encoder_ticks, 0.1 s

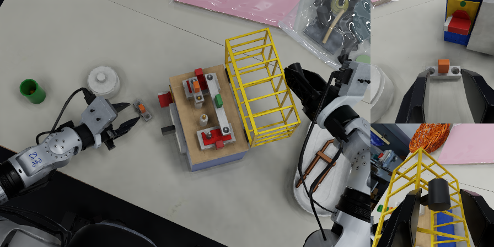R joints -82 -57 38 47 90 57 37, 429 -129 221, 59 73 -34, 45 -65 -61, 40. L joints -10 64 -27 -16 -51 7 3, 301 148 44, 77 -49 -42, -53 -85 1, 32. Camera 101 -53 940, 24 9 -97, 37 -93 0
1116,1403,2481,2586,3073,2695,2464,40,1930,2771,1741,1861,1464,2126,2082,32

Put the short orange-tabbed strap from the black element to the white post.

1101,1408,2486,2594,3065,2700,2474,41,1930,2771,1741,1861,1464,2126,2082,33
